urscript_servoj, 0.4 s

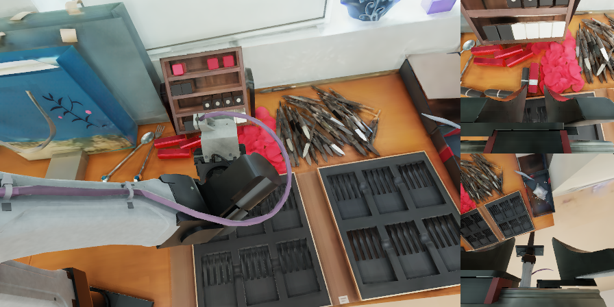R joints -11 86 111 -88 -5 -10, 273 -354 301, 46 -1 -89, 0 -100 1, 87. L joints -51 94 42 -3 -50 -49, 298 127 38, 82 21 -53, 25 -97 1, 39. Camera 56 13 554, 47 19 -86, 21 -97 -10
servoj([-0.1874, 1.4998, 1.9334, -1.5388, -0.0810, -0.1674]) # right
rq_move(0) # right
servoj([-0.8869, 1.6468, 0.7249, -0.0483, -0.8776, -0.8468]) # left
rq_move(142) # left

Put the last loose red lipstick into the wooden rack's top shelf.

servoj([-0.8906, 1.6573, 0.7153, -0.0289, -0.8775, -0.8476]) # left
rq_move(147) # left
